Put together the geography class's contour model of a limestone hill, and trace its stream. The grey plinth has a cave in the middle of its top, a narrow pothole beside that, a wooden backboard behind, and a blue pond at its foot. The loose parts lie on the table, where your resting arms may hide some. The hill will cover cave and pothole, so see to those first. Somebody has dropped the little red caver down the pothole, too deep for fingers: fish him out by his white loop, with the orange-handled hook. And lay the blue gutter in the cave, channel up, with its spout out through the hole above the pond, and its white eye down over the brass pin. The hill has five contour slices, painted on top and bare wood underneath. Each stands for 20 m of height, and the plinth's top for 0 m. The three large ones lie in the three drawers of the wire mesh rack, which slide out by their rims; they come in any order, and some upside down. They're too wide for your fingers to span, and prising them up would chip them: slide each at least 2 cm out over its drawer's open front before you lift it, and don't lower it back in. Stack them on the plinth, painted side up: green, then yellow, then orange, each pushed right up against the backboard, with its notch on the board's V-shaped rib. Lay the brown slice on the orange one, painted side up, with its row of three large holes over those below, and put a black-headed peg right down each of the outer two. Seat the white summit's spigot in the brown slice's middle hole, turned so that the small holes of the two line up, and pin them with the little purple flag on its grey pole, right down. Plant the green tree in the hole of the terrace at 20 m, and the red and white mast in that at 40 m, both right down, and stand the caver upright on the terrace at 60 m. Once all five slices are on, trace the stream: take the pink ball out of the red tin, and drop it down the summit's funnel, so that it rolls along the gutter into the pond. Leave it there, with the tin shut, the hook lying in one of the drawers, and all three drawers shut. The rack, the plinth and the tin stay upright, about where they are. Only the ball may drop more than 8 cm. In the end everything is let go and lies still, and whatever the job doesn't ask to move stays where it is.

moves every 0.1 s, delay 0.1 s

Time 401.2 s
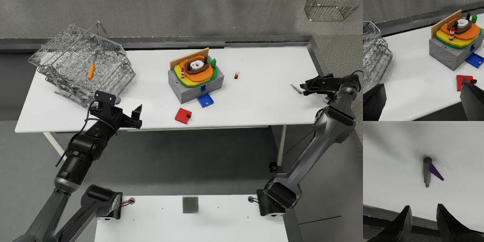C561 R648710418474576560417514446026 L459653351525546585596503471083

hold
R498488501497501493500
R496476502494502487500
R494479504490504483500
R494488505488505482500
R497501506490505485500
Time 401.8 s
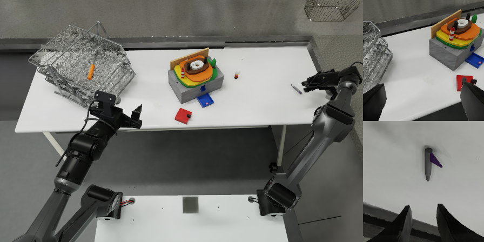C561 R646704417483583554418519445026 L459653351525546585596503471083

R501508505492504488500
R506510504495504491500
R507509505496503492500
R506511506497503492500
R505513505496502492500
